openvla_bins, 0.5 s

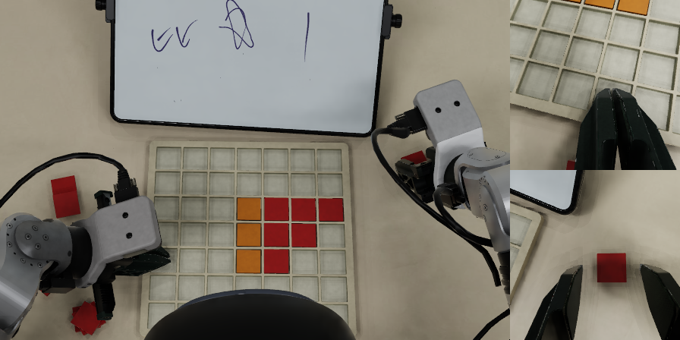R 180 -9 921, -24 -16 96, 93 -33 17, 46. L -98 91 883, 68 12 72, 23 90 -37, 2. Camera 864, 2 -39 -92

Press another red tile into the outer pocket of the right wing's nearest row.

127 128 128 128 128 128 143 128 128 128 128 128 128 7
